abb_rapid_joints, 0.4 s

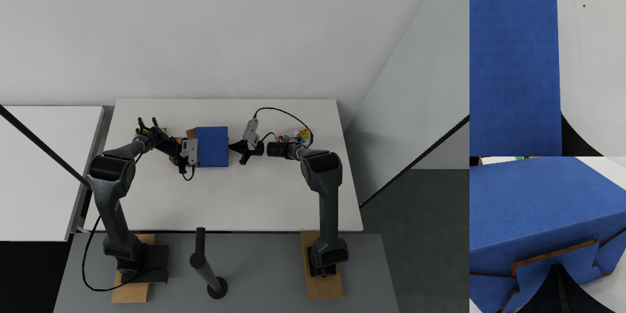R joints 11 130 -69 -77 -57 34, 406 -5 54, 26 87 -41, 96 -29 -1, 0. L joints -12 111 -64 -47 49 110, 342 137 40, 2 -54 -84, -100 -5 1, 2. Camera -160 -27 1014, 48 1 -88, 3 -100 0
T_ROB_R: MoveAbsJ [10.7,130.1,-68.7,-77.1,-56.8,34.0], vmax, fine, tool0;
T_ROB_R: g_MoveTo 0.0;
T_ROB_L: MoveAbsJ [-12.2,110.5,-64.4,-47.5,49.1,110.0], vmax, fine, tool0;
T_ROB_L: g_MoveTo 2.5;

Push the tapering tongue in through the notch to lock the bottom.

T_ROB_R: MoveAbsJ [13.5,130.7,-69.5,-74.3,-55.2,33.7], vmax, fine, tool0;
T_ROB_L: MoveAbsJ [-12.1,110.9,-64.9,-47.4,49.9,110.4], vmax, fine, tool0;
T_ROB_L: g_MoveTo 0.0;
